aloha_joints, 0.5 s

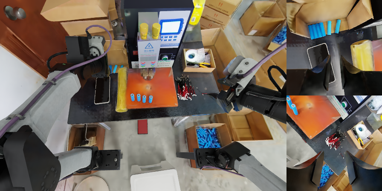R joints 22 43 61 -50 -13 -32, 208 -163 277, 68 52 -52, 72 -60 34, 49. L joints -1 83 56 -18 12 2, 378 228 130, 68 -21 -70, -18 -98 12, 21. Camera 28 70 642, 40 -1 -92, -2 -100 1
[-0.026, 1.453, 0.983, -0.318, 0.201, 0.026, 0.24, 0.389, 0.753, 1.057, -0.869, -0.224, -0.551, 0.57]

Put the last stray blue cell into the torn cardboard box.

[-0.027, 1.431, 1.004, -0.396, 0.168, 0.043, 0.23, 0.389, 0.753, 1.057, -0.869, -0.224, -0.551, 0.57]
